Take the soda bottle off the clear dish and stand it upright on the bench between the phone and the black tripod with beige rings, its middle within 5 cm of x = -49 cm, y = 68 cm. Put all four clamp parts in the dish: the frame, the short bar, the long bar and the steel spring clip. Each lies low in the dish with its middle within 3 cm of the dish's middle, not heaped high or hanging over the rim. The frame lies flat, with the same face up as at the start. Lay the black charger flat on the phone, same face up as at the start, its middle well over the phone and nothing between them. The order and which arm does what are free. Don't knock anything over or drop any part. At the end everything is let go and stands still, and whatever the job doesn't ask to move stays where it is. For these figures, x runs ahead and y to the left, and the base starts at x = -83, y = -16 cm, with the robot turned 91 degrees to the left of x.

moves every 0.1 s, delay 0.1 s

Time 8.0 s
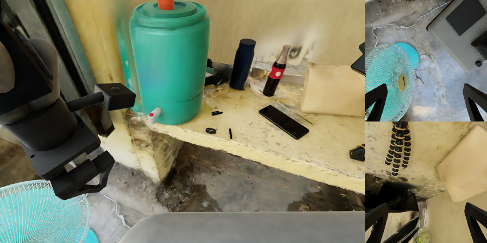C545 R622554343547586518465500594089e613502243 L459564284501600508572505431089e424497215

B516489518
B516489518
B516489518
B516489517
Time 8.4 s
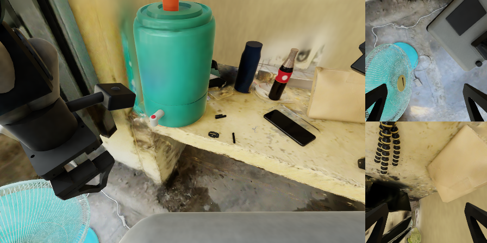C544 R624552344547586518465500594089e615501245 L461562285501600508572505431089e426496216

B516489517
B516489517
B516489517
B516489517
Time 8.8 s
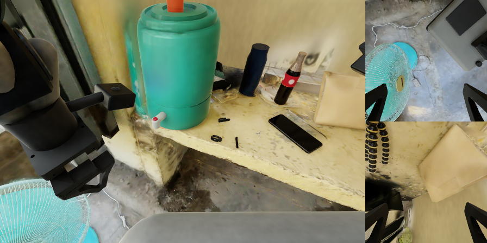C545 R623554346547586518465500594089e614503247 L460565287501600508572505431089e425498219

B516489517
B516489517
B516489518
B516489517
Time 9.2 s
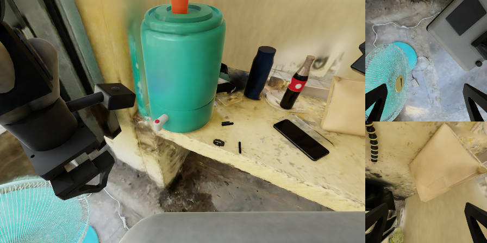C544 R623555348547586518465500594089e614504248 L460565289501600508572505431089e426499220

B516489518
B516489517
B515489517
B515489517
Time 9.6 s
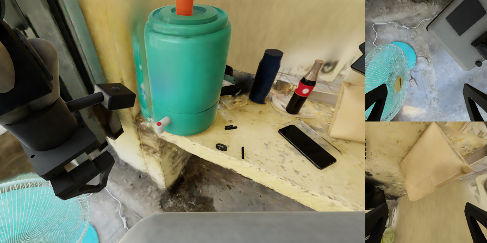C545 R626556348547586518465500594089e617505248 L463566289501600508572505431089e429500220

B515489517
B516489517
B516489518
B516488518
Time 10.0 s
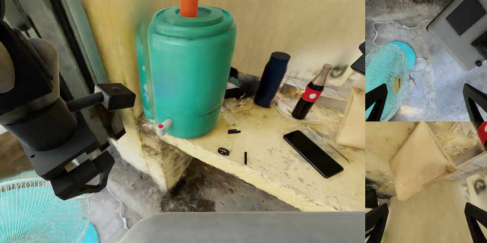C544 R626556351547586519464500593089e618505251 L463567290501600508573505432089e429500221

B516488517
B516489517
B516489517
B516489517
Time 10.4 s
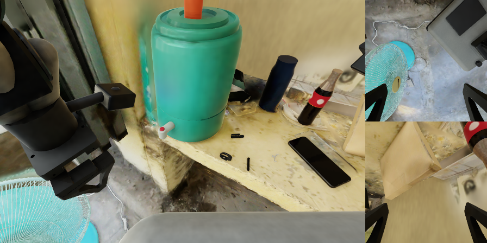C546 R624558348547586518464500593089e616506248 L462568287501600508573505431089e427501218

B516489517
B516489518
B516489517
B516490518
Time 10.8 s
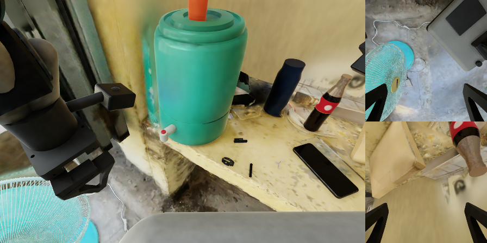C545 R624556344547586518465500594089e614504245 L460566286501600508572505431089e425499217

B516490517
B516490517
B516490517
B517490517
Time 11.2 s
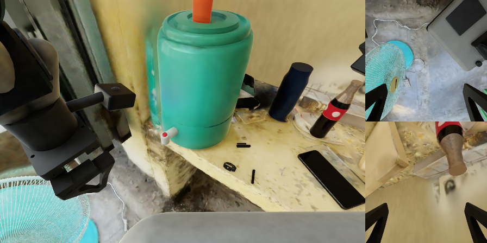C545 R624556348547586518465500594089e615505248 L461566289501600508572505431089e426500220

B517490518
B513493512
B509496507
hold
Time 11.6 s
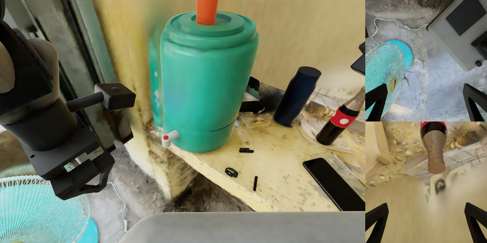C544 R625556347547586518466500594089e615505247 L461566289501600508572505430089e426500221

hold
hold
hold
R501510502500500500482
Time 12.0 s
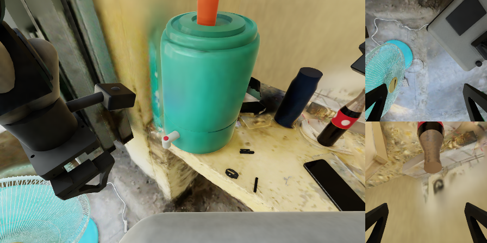C544 R625556347547586517466500594089e615505247 L461566289501600508571505430089e426500221

R500520505500500500482
R500528506499500499469
R498533505498500500480
R497535503499500501484
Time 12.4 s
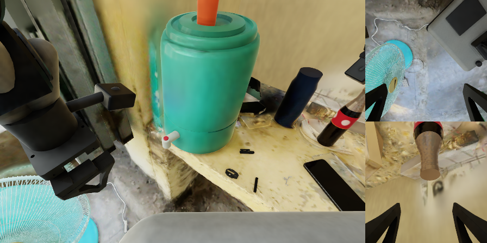C544 R626562348549586518467500594054e616507249 L461566289501600508571505430089e426500221

R498533501
R499528499
R499524499
R499514500500499500464
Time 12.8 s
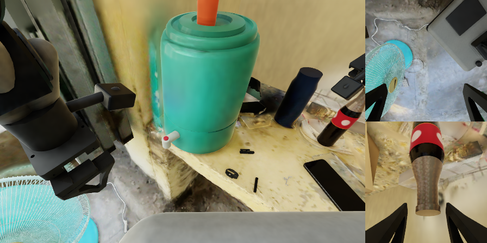C544 R626573349548586517467499594045e617510251 L461566289501600508571505430089e426500221

R499507500499499500464
R499502500500500499478
R500501499500500499481
R500501500500500500482
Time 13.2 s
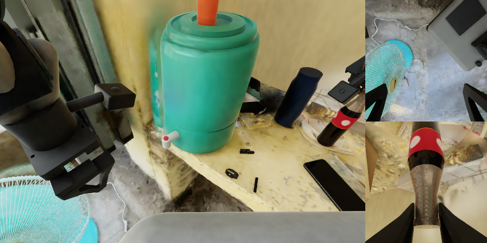C544 R626575349548586518466499594027e617511252 L461566289501600508571505430089e426500221

R500502499499500500482
R500494499
R499487500
R500474499
